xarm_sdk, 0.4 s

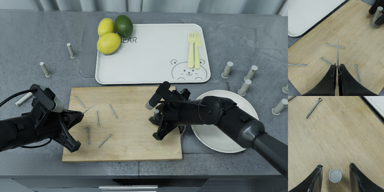R 329 -11 56, 32 55 -77, 87 -49 1, 31. L 277 182 139, 54 -51 -67, -69 -72 -1, 2. Camera 5 11 705, 51 2 -86, 3 -100 -1
right.set_servo_cartesian([329.0, -10.6, 55.6, 179.2, -39.4, 61.4])
right.set_gripper_position(268)
left.set_servo_cartesian([277.0, 181.6, 139.4, -179.5, -48.1, -44.2])
left.set_gripper_position(15)

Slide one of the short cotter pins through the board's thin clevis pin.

right.set_servo_cartesian([325.6, -14.8, 62.3, 180.0, -39.3, 60.7])
right.set_gripper_position(274)
left.set_servo_cartesian([277.0, 181.5, 139.4, -179.6, -48.1, -44.2])
left.set_gripper_position(0)
